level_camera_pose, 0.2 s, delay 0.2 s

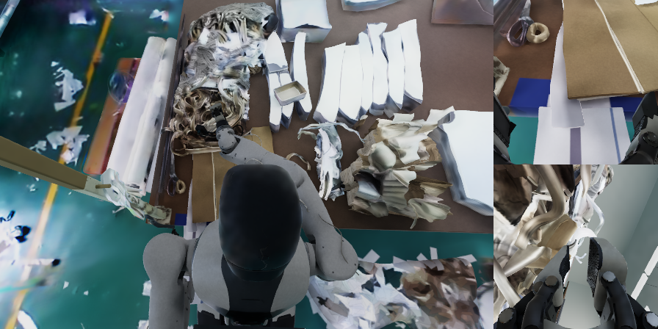R -151 999 638, -31 22 93, -23 -96 15, 18. L -252 1095 86, 3 17 99, 100 -1 -3, 121. Camera 1166, 0 94 33, 100 1 0
R462750409469522593477404515018 L437774271503517599600499497121

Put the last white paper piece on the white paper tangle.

R464749408469521593477404515018
